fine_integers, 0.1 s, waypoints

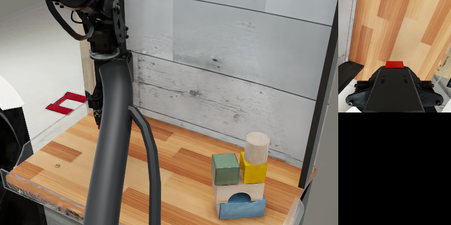R 300 84 84, 2 2 -100, -95 -31 -3, 31. Camera -136 -258 436, 74 40 -54, 48 -88 0
30041,8353,8355,-25172,18337,-87,3068

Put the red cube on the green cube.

29686,5876,9514,-25356,18167,-305,1994
